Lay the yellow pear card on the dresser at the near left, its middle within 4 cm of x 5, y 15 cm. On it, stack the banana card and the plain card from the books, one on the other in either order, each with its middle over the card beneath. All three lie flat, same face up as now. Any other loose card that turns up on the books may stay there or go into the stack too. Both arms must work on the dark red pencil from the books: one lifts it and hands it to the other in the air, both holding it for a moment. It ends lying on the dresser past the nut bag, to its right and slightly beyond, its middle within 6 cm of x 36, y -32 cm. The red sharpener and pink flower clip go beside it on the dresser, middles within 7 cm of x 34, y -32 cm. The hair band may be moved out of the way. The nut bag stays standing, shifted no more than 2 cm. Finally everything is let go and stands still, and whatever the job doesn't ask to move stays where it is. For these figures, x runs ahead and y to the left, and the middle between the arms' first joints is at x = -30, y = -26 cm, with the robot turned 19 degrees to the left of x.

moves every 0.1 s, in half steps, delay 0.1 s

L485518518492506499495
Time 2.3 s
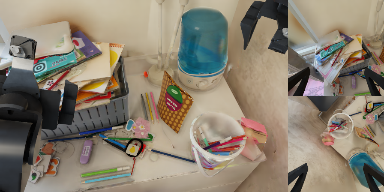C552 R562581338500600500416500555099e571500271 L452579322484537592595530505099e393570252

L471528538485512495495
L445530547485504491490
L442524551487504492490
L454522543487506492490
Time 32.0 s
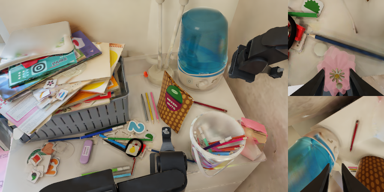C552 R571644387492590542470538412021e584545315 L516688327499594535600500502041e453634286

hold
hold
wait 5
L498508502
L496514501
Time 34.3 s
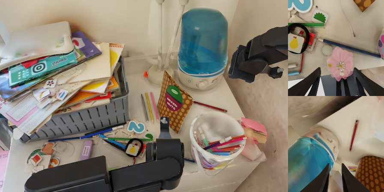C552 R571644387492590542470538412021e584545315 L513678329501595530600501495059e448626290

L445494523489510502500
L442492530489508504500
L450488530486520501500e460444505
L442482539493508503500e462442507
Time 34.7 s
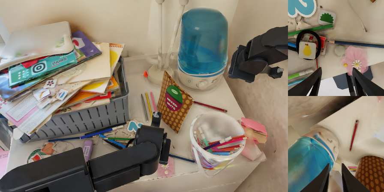C552 R571644387492590542470538412021e584545315 L505678331504598517598500479055e438619289

L434490537494506509495
L457510515489514506495
L460518509487510504500
L462512506491502505500e487470504
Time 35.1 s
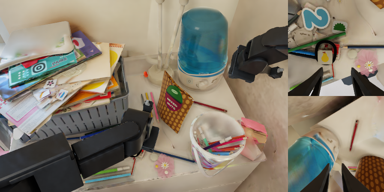C552 R571644387492590542470538412021e584545315 L496675338505599512595499470051e433611290

L470514507e493474505
L479510506
L482518501
L482522497
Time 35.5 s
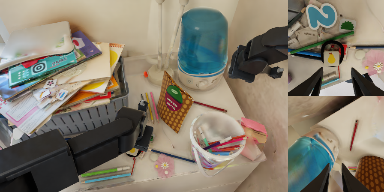C552 R571644387492590542470538412021e584545315 L493677339504599511595500469051e432608291

L482520499
L483522495
L483524493e496494499
L485520491e496492501
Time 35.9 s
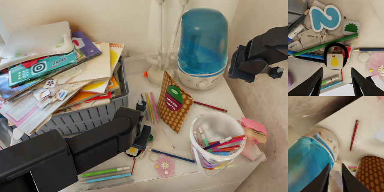C552 R571644387492590542470538412021e584545315 L491679340504599511595500470051e432608290

L485510495
L490502498
L490502498
L490502498
L490502498
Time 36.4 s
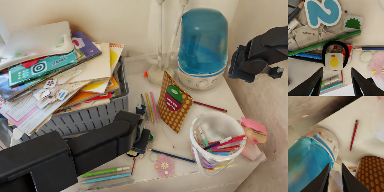C552 R571644387492590542470538412021e584545315 L491681339503599509595500470051e432608290

L492500501
hold
hold
hold
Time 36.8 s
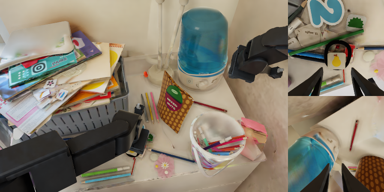C552 R571644387492590542470538412021e584545315 L490681339503600509595500470051e432608290

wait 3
L498510502
L500518502500502502500
L500518500
L504516501
L508516499
